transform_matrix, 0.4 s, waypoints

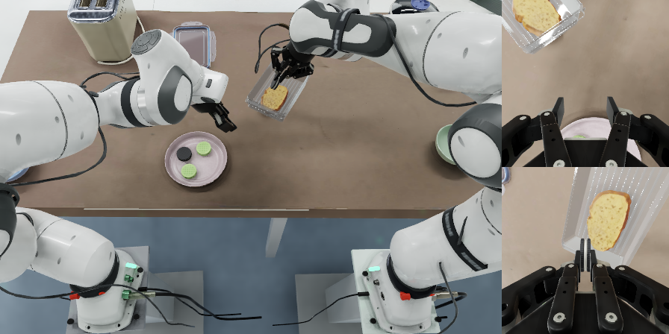R 508 -74 140, 4 40 -92, -20 -90 -40, 13. L 370 68 119, 9 -41 -91, -92 -39 8, 55. Camera -167 9 911, 45 0 -89, 1 -100 1
right matrix: 0.980 -0.195 0.043 0.508 -0.196 -0.897 0.395 -0.074 -0.039 -0.396 -0.918 0.140; gripper: 0.013
left matrix: 0.384 -0.919 0.093 0.370 -0.827 -0.387 -0.408 0.068 0.411 0.080 -0.908 0.119; gripper: 0.055

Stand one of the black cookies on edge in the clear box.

right matrix: 0.888 -0.460 0.024 0.614 -0.461 -0.887 0.031 -0.072 0.006 -0.039 -0.999 0.118
left matrix: 0.608 -0.791 0.069 0.338 -0.782 -0.611 -0.119 0.151 0.136 0.019 -0.991 0.049; gripper: 0.056
